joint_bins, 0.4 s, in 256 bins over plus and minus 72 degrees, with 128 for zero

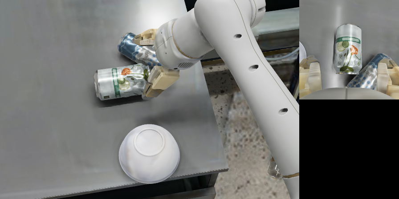R joints 1 39 38 31 0 89 -72, 710 -35 93, 17 56 -81, 97 6 25, 110. Camera 171 22 938, 48 -6 -87, -13 -99 0

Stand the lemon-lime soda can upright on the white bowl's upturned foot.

128 128 129 132 127 123 128 164
